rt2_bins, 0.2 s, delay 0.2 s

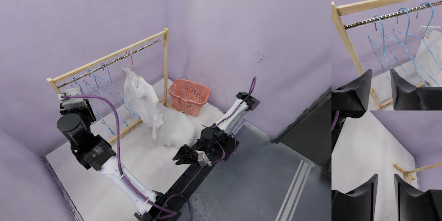R 75 67 209, 11 98 -14, 62 4 78, 26. L 409 265 533, 91 -42 6, -42 -91 -7, 31. Camera -105 333 990, 44 -46 -77, -72 -70 0

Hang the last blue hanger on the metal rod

0 128 128 128 128 128 128 180 128 128 128 128 128 128 164
